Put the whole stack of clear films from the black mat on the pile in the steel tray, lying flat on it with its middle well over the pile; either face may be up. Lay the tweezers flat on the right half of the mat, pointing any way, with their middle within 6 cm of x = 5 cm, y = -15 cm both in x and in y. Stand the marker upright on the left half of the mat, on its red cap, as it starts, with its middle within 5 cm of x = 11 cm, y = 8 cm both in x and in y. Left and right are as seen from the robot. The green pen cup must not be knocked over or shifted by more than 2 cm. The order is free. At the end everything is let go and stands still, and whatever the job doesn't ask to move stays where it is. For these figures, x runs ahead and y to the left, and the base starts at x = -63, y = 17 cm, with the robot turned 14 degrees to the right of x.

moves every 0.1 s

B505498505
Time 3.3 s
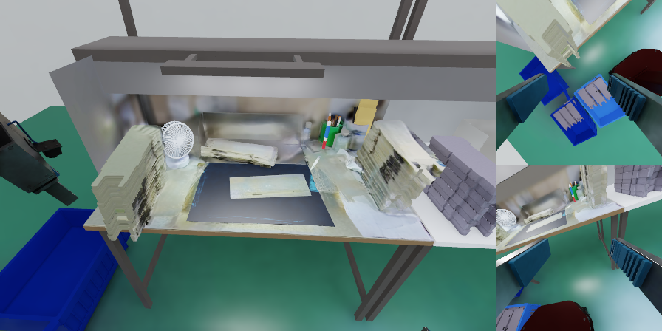C537 R594636292499536593594531489075e583583162 L405582339502595530575518436074e377564300 E500537

B509497511
B514496516
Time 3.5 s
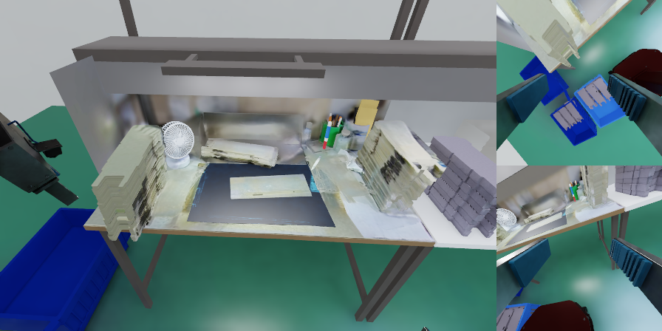C537 R594636293499536593595531489074e583583163 L405582339502595530575518436074e377564300 E500537

B517495519
B518494520
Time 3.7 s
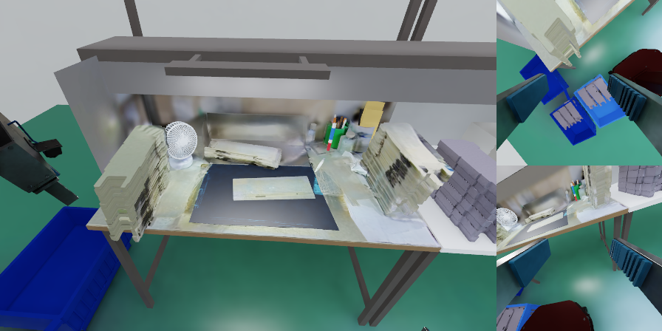C538 R594636291500536593594531488074e581583161 L405582339503595530574518435074e376564301 E500537

B518494520
B518494520
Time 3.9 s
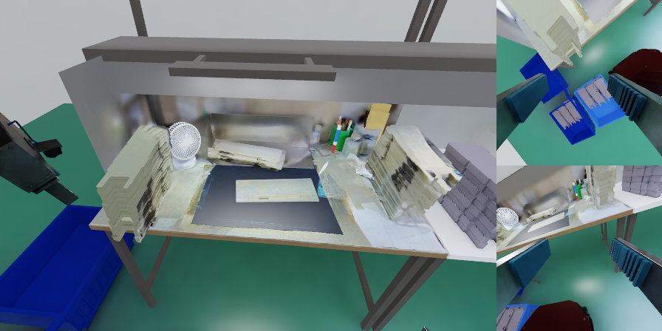C538 R593636290499536593594531489074e581583161 L404582339503595530574518436074e376564300 E500537

B518494520
B518494521
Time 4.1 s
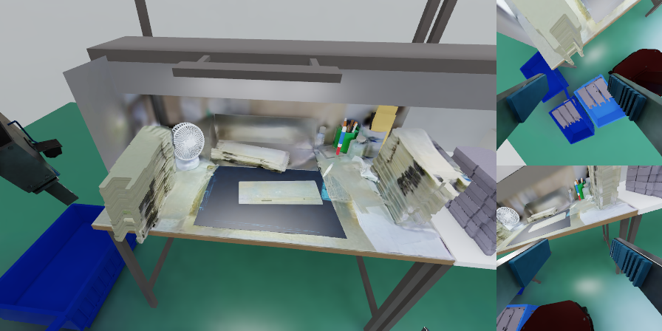C538 R589637289498536593595531490074e578584160 L399583336502595530575518436074e371565297 E500537

B518494521
B518494521
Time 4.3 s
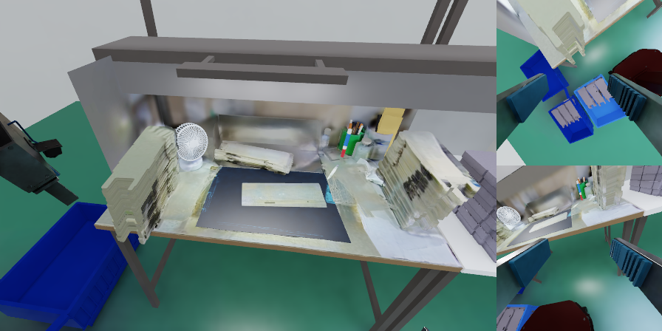C538 R599639292499536593595531489074e587586162 L410585339502595530575518436074e381567300 E500537

B518494520
B518494520
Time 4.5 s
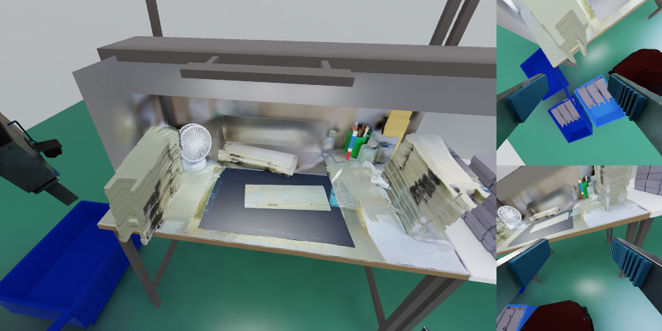C538 R598636294497536593595531491074e588583164 L408582338502595530576518437074e380564298 E500537

B518494520
B518494520
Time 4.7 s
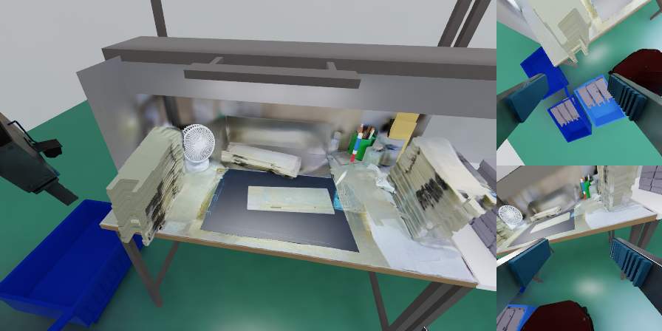C538 R592638288500536593594531488074e580585158 L403584337503595530574518435074e375566298 E500537

B518494520
B518494520
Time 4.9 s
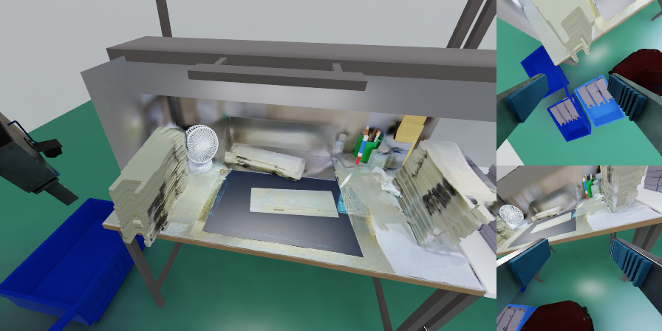C537 R596636292499536593595531489074e585583163 L407582340502595530575518436074e378564301 E500537

B518494521
B518494521
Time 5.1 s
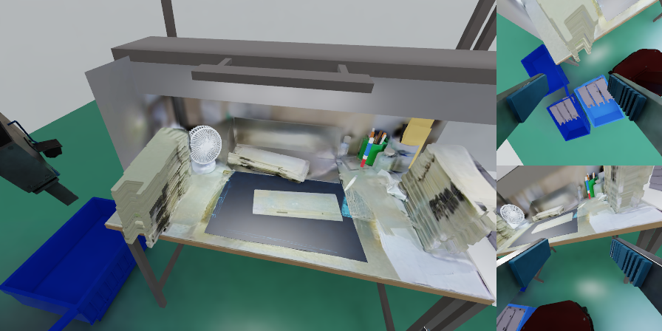C537 R597632290499536593594531489074e585579161 L408578338502595530574518436074e380560300 E500537

B518494521
B518493520
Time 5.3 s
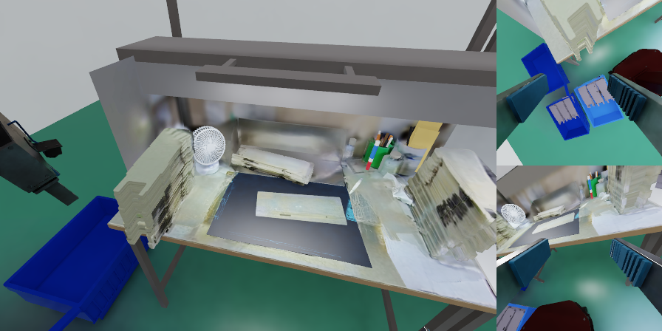C537 R591635289501536593594531487074e577582159 L403581341503595530573518434074e374563303 E500537

B518493520
B518493520
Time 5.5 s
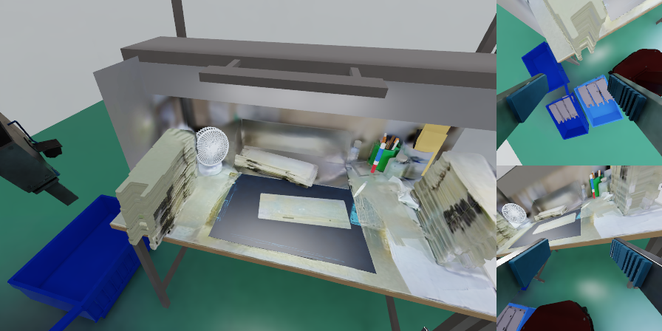C537 R595636293499536593594531489074e583583163 L406582341503595530574518435074e377564302 E500537

B518494520
B518494520
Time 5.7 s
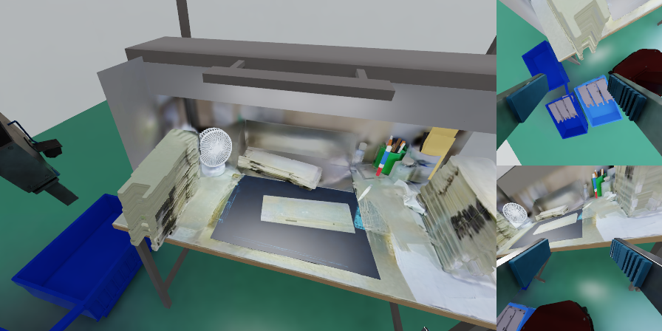C537 R595637293498536593595531490074e585584163 L406583339502595530575518436074e378565300 E500537

B518494520
B518494521
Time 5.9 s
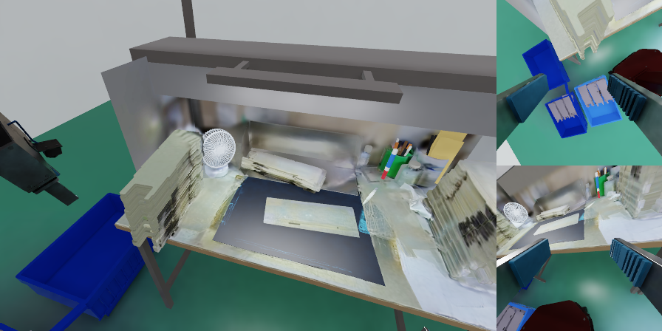C537 R592633290500536593594531488074e579580161 L403578339503595530574518435074e374560301 E500537

B518494520
B518494521
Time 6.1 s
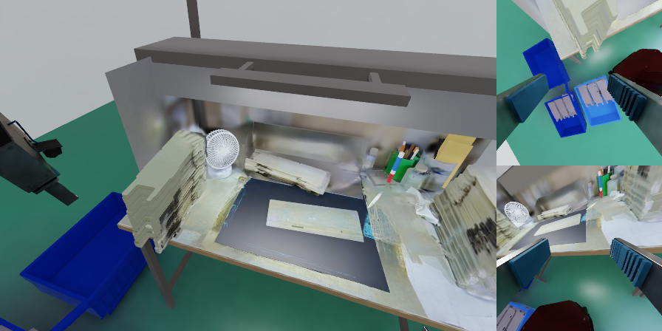C537 R594633293499536593595531489074e583580164 L404579340502595530575518436074e376561301 E500537

B517494521
B517494520
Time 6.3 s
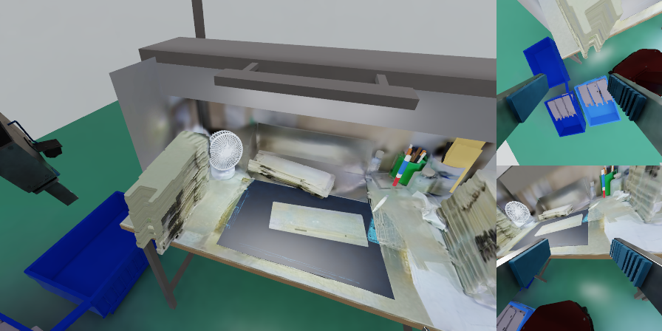C537 R596635292499536593595531489074e585582163 L407581339502595530575518436074e378563301 E500537

B517494520
B518494520
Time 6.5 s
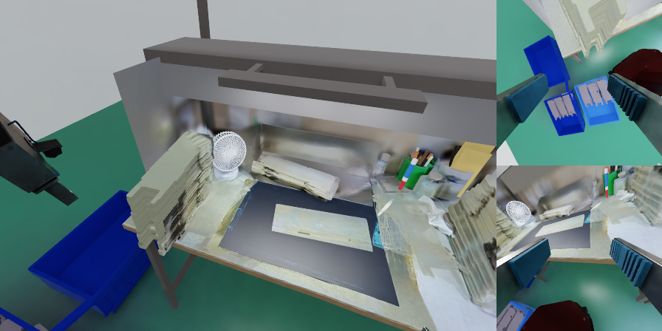C537 R595635290499536593594531489074e583582161 L406581338502595530575518436074e377563299 E500537

B518493520
B518493521
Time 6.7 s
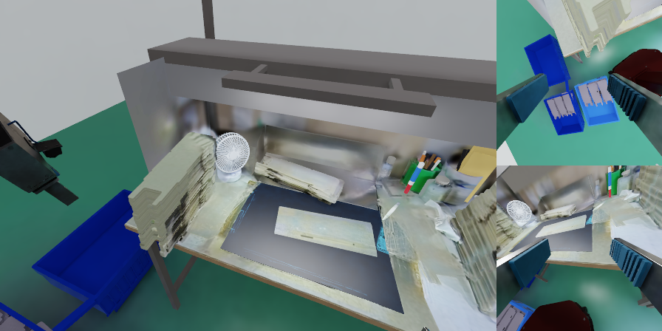C537 R595634293498536593595531490074e584581163 L406580339502595530575518436074e377562300 E500537

B518494521
B518494521
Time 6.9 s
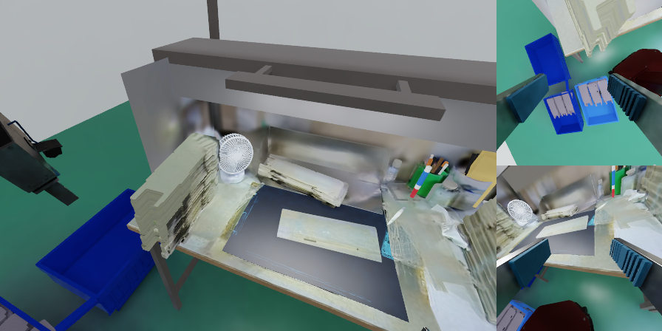C537 R595639290498536593595531490074e584586160 L406585336502595530575518436074e378567297 E500537

B518494520
B518494520
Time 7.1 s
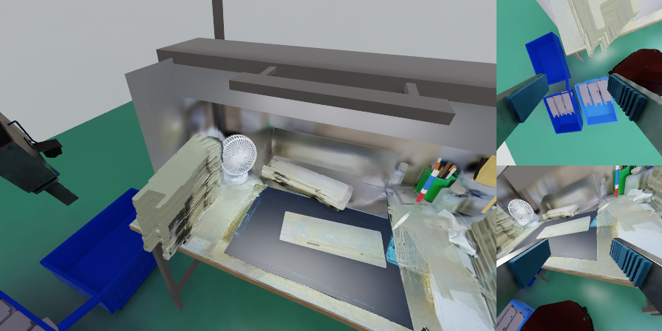C537 R595639289499536593594531489074e584586159 L406585336502595530575518436074e378567297 E500537

B518494520
B518495520
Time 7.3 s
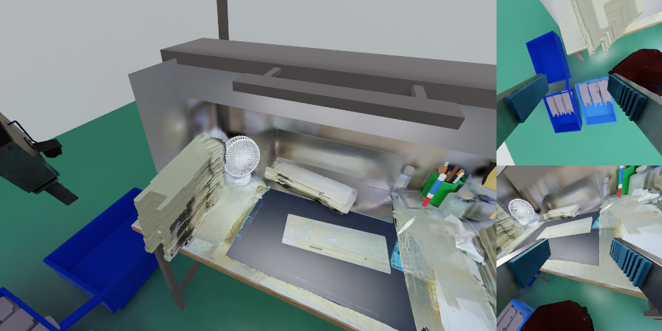C537 R594636292498536593595531490074e584583162 L405581338502595530575518436074e377563299 E500537

B518495521
B518495521
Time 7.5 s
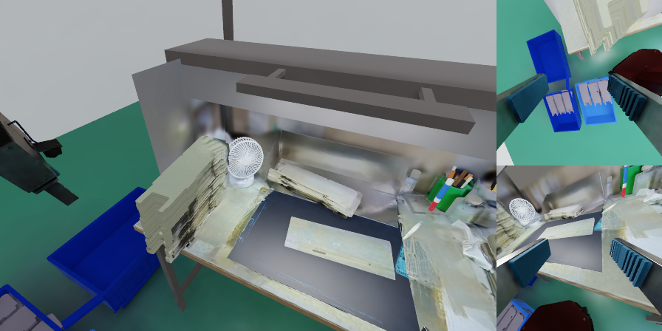C538 R591635290500536593594531488074e578582161 L403580340503595530574518435074e374562301 E500537

B518495520
B518495520
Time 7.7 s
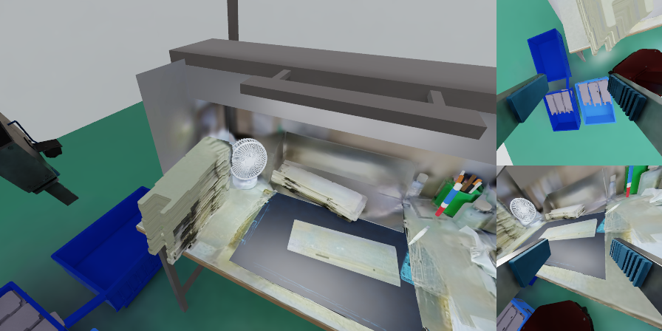C537 R595637290499536593594531489074e582584161 L406582339503595530574518435074e377564300 E500537

B518495520
B518495520
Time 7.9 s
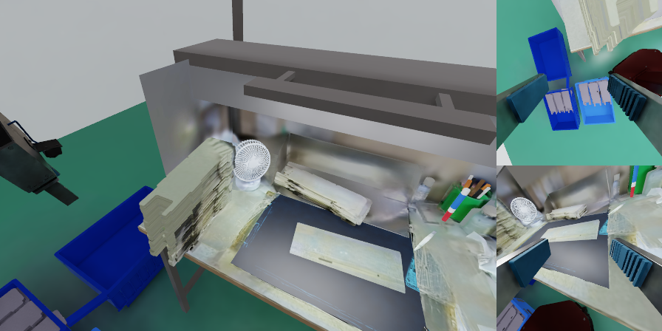C537 R595636293498536593595531490074e585583163 L406582338502595530575518437074e378564299 E500537

B518495521
B518495521
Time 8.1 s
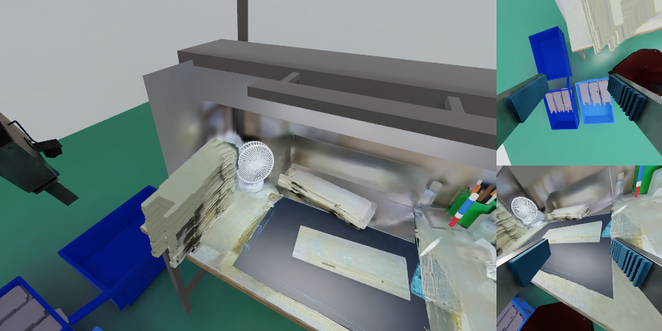C538 R595637289499536593594531489074e583584160 L406583338503595530574518435074e377565299 E500537

B518495521
B519495520
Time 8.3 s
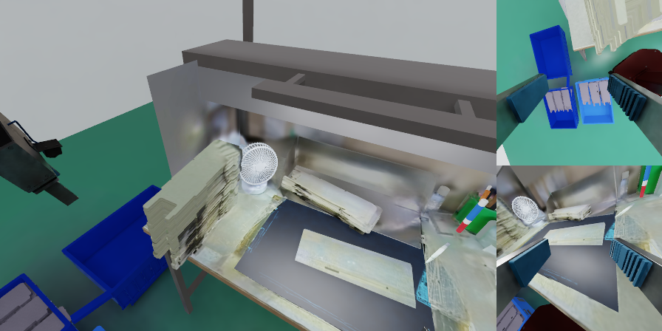C538 R597637293498536593595531490074e586584163 L407583339502595530575518436074e379565300 E500537

B519495520
B519496520
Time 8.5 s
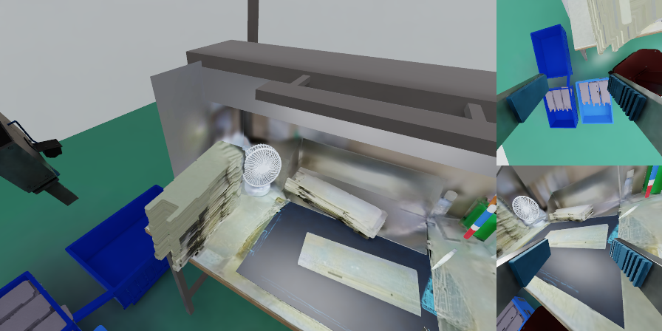C537 R593637294499536593594531489074e581584164 L404582341502595530574518436074e375564303 E500537

B514497515
B509498509
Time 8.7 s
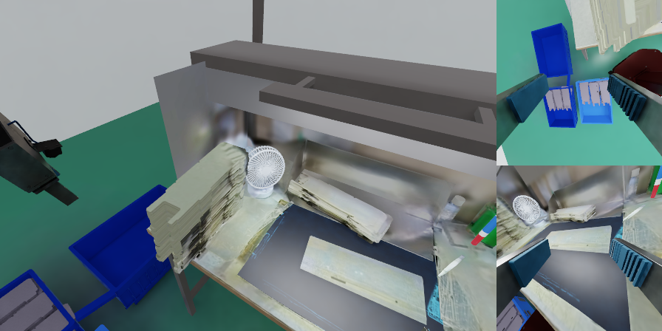C538 R594637290500536593594531489074e582584160 L405583338503595530574518435074e377565300 E500537

hold
hold
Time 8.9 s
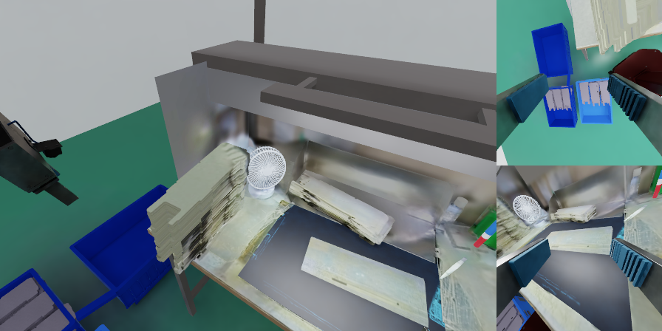C537 R593639287500536593594531488074e580586157 L404585337503595530574518435074e376567298 E500537

hold
hold
hold
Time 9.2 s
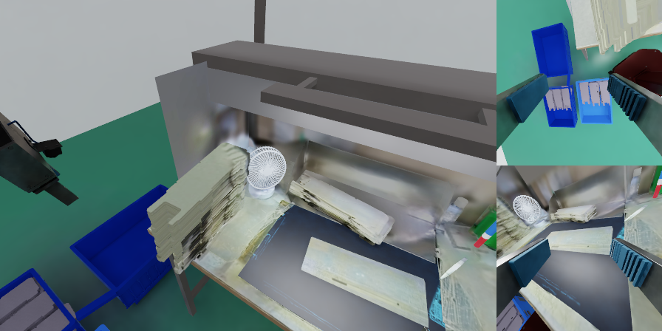C537 R593639287500536593594531488074e580586157 L404585337503595530574518435074e376567298 E500537

E305538
E305538
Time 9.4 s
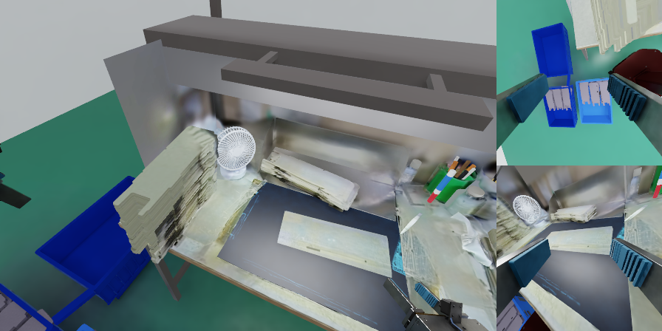C542 R585634304485536592595531503074e593581174 L391580323498595530583518448074e369562281 E492542

E347516
E417501
